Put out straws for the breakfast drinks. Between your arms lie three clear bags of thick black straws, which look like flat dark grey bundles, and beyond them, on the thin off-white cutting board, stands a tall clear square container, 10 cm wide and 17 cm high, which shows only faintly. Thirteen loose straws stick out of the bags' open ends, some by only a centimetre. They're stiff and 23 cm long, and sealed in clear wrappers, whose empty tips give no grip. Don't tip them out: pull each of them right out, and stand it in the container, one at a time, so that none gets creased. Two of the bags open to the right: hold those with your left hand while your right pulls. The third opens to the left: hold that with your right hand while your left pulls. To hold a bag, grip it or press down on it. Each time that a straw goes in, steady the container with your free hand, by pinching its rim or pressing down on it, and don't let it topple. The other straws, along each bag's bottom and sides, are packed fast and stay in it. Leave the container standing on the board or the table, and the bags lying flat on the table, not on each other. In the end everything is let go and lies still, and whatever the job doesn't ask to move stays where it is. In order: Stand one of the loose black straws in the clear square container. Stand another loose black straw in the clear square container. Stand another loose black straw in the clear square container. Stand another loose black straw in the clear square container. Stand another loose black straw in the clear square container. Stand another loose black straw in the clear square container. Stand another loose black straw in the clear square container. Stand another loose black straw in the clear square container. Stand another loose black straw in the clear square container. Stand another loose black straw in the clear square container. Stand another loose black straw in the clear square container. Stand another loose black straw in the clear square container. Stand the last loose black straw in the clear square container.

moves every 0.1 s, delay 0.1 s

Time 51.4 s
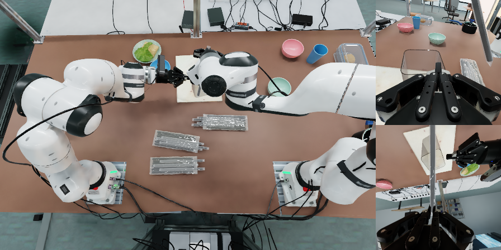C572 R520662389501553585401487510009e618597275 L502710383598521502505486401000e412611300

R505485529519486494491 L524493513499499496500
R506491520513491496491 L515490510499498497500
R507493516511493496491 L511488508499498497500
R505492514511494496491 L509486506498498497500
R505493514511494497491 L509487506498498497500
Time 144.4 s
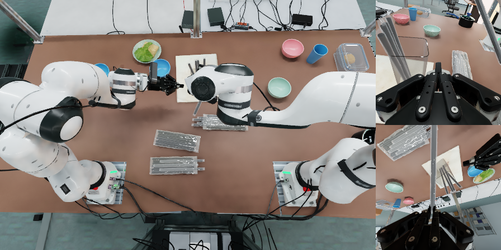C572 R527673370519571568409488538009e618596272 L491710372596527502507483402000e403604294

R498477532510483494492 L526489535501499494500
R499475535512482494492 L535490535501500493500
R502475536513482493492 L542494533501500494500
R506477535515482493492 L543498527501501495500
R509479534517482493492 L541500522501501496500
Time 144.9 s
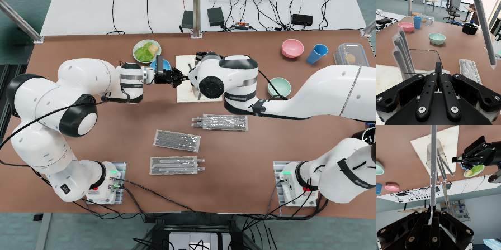C572 R523663385507556582402488517009e619596274 L500708382598521504507484401000e410609299

R512481532518483493492 L529498515501501497500
R514484528518485494492 L517496511
R514489517512489496492 L508493508
R514492512511492497492 L504490506
R513492510510493497492 L503489505
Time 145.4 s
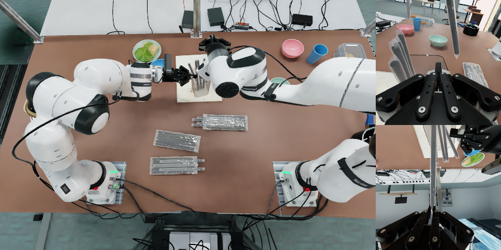C572 R524656400493535593400494495009e621596276 L508711386598520503506485401000e415614303

R513492509510493497492 L503489505
R513495508509494497492 L503491504
R512498503505496498492 L501493502
R511500502504497499492 L500497501
R510499501504497499492
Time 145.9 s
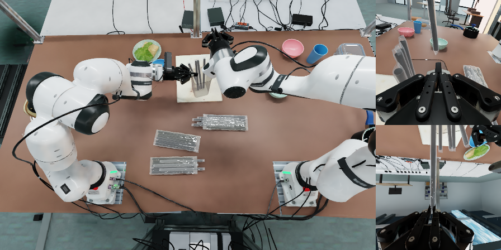C572 R525653405487522597401498488009e621596277 L509708387598518503506485401000e415614303

R510499503504497498492
R511500504504498498492
R511500505505498498492 L501501498
R510501504504498499492
R510503502
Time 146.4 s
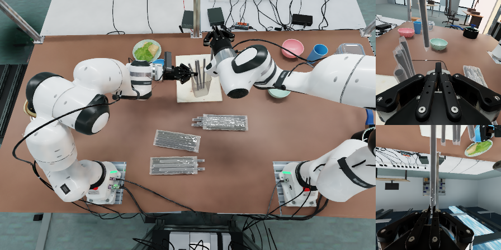C572 R526651407484515598401500484009e622596277 L509708387598518503505485401000e415614303

R509504500
R508504499
R507504499
R507504499
R507504498
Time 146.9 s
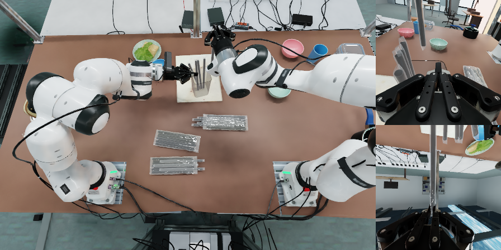C572 R527651408483514598401500483009e622596277 L510708387598518503505485401000e415614302

R505502498
R503500497
R501498496
R501497497
R501497497
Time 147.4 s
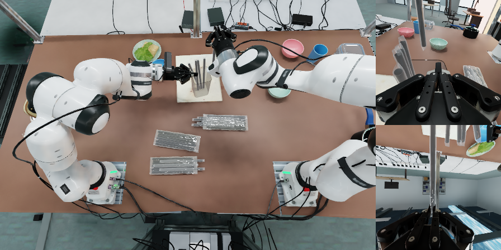C572 R528653408484514598401501483009e622596277 L509708387598518503506485401000e415614302

R502497498
R501499499
hold
hold
hold
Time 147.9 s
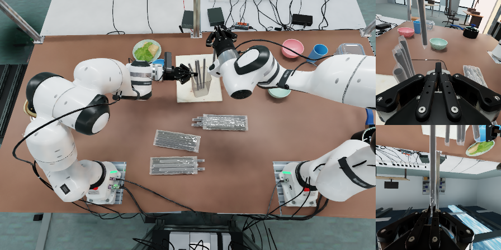C572 R528652407483514598401501483009e623596276 L509708387598518503506485401000e415614303

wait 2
R494500500 L498507499499500501500
R487499498 L497514498498499502500
R479499497 L496521497498500503500
R473499497 L496525497498500503500
R472501499 L497526498498500503500
R473505502 L497526498498500503500
R478511504498502499492 L498518499
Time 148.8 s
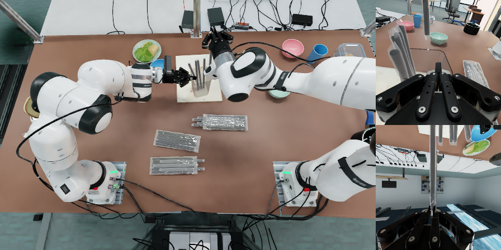C572 R523650404481512597402500481009e622596276 L508715386598521503507482402000e416615304

R482515506498502499492 L499515499
R487526506498503499492 L499515499
R489534506498503499492 L499515499
R490543506 L499515499
R491548505 L499515499
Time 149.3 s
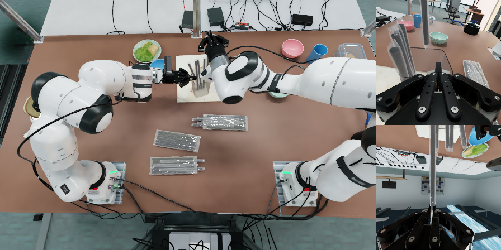C572 R520657404482514597402501482009e618598279 L508715386598521503507482402000e417616304

R491550504 L499515499
R492550502 L499515499
R493550501 L499515499
R493549501 L499515499
R494548501 L499515499
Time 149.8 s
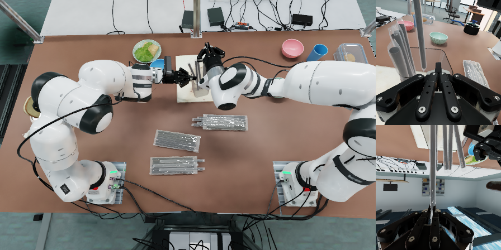C572 R519675405483515597401501483009e612601284 L508715386598521503507482402000e417616304

R494547501 L499515499
R494534501 L499515499
R494531501 L499515499
R494527501 L499515499
R494525501 L499515499
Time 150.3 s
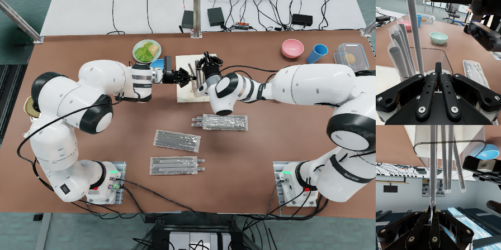C572 R519690405483516597401501483009e606605289 L508715386598521503507482402000e417616304

R494522501 L499515499
R494520501 L499515499
R494517501 L499515499
R494515501 L499515499
R494514502 L499515499
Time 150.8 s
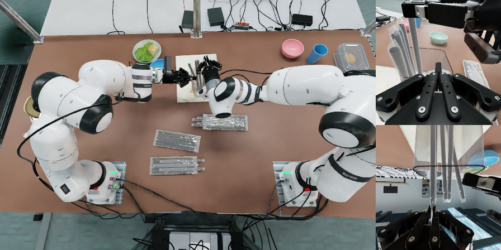C572 R519697405484516597401500483009e604608291 L508715386598521503507482402000e417616304

R494513502 L499515499
R494513502 L499515499
R493513502 L499515499
R493510502 L499515499
R493507502 L499515499
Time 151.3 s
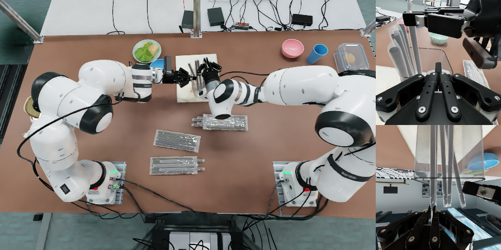C572 R520700405484516597401500483009e602609292 L508715386598521503507482402000e417616304

R493505502 L499515499
R493503502 L499515499
R493503503 L499515499
R495503504 L499515499
R497502504 L499515499
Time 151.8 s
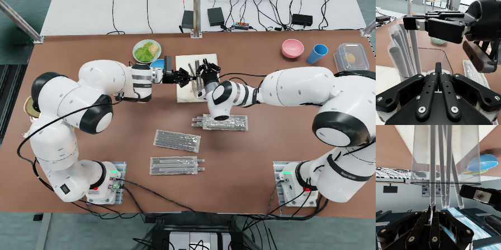C572 R518701404483515597401501483009e601610292 L508715386598521503507482402000e417616304

R500501503 L499515499
L499515499
L499515499
L499515499
L499515499
L499515499
L499515499
L499515499
L499515499
L499515499
L499515499
R501499499500500500518 L499515499
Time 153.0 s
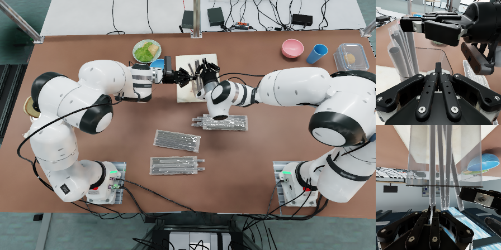C572 R518702405484514598401501483009e600611293 L508715386598521503507482402000e417616304

R501499498500500500518 L499515499
R501498497500500500518 L499515499
R501498495500500500508 L499515499
R503497485 L499515499
R505496474499500501500 L499515499
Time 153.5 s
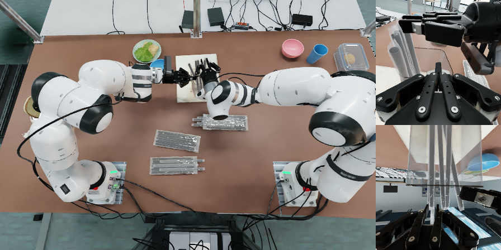C572 R518702405484514598401501483026e600611292 L508715386598521503507482402000e417616304

R509498462495502504500 L501503501501500501500
R513499454490505507500 L503490503502500499500
R516501449486508509500 L503477504503500498500
R516501447484509511500 L502465505504500496500
R516503447483509511500 L493463502505500496500
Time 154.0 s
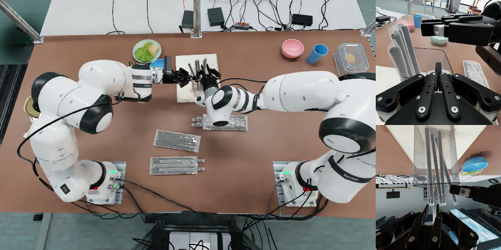C572 R518702394486521597401492487026e603607287 L508715386598520503507482402000e416616304

R517504447482509512500 L484463499504500496500
R517506448482509511500 L471471490504501497500
R516507448482509511500 L461479479503503498500
R515507448482510510500 L459485466503506500500
R514508447482510510500 L461487458503507501500
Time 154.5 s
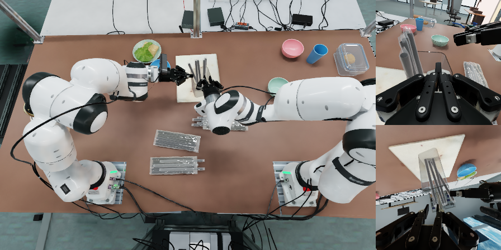C572 R521703377491540591403475501026e609601280 L502711386598520504507484402000e413612302

R513508447482510509500 L470488451503509501500
R513509447482510509500 L477488447503510502500
R513509448482510508500 L483490445504511502500
R512510448482510508500 L486491445504511503500
R511510448482510507500 L488493444504512503500
